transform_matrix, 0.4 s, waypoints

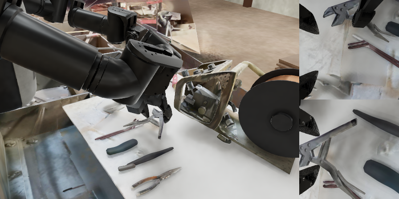R 479 -28 51, 24 16 -96, -58 82 -1, 69. L 477 122 94, 0 -2 -100, -57 82 -2, 84. Camera 66 -740 641, 40 75 -52, 88 -47 0
right matrix: -0.780 -0.577 0.244 0.479 -0.554 0.817 0.161 -0.028 -0.292 -0.009 -0.956 0.051; gripper: 0.069
left matrix: -0.824 -0.566 0.003 0.477 -0.566 0.824 -0.017 0.122 0.007 -0.016 -1.000 0.094; gripper: 0.084

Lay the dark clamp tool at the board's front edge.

right matrix: -0.822 -0.510 0.255 0.456 -0.487 0.860 0.151 -0.079 -0.296 -0.001 -0.955 0.053; gripper: 0.027
left matrix: -0.825 -0.566 0.003 0.477 -0.566 0.824 -0.017 0.122 0.007 -0.016 -1.000 0.094
